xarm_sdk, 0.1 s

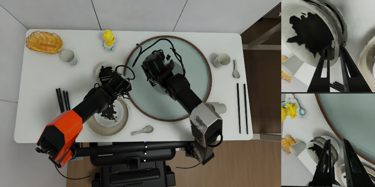R 382 -48 137, 48 33 -81, -66 -47 -58, 15. L 328 120 79, 48 10 -87, -86 -15 -49, 15. Camera 150 7 853, 17 -5 -98, -1 -100 5
right.set_servo_cartesian([381.7, -48.4, 137.0, -144.3, -0.1, -55.0])
right.set_gripper_position(145)
left.set_servo_cartesian([327.8, 119.9, 79.1, -151.0, 0.5, -79.6])
left.set_gripper_position(138)

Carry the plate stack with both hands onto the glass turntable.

right.set_servo_cartesian([381.7, -48.6, 136.8, -144.3, -0.1, -55.0])
right.set_gripper_position(143)
left.set_servo_cartesian([319.9, 119.2, 88.0, -151.4, 0.7, -79.5])
left.set_gripper_position(139)
